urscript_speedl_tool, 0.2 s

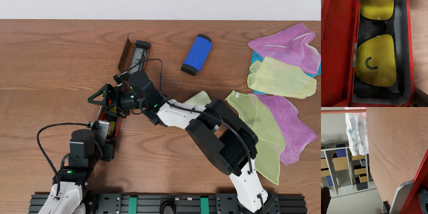R -195 683 255, -96 27 -1, 27 96 -3, 91. L -187 772 161, 13 77 62, 97 1 -22, 64. Camera 796, 1 94 34, 100 -1 0

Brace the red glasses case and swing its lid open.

speedl(in_tool([-0.003, -0.001, -0.004, 0.00, -0.02, 0.01]), a=5) # right
rq_move(0) # right
speedl(in_tool([0.003, -0.004, -0.001, 0.03, 0.03, -0.02]), a=5) # left
rq_move(96) # left
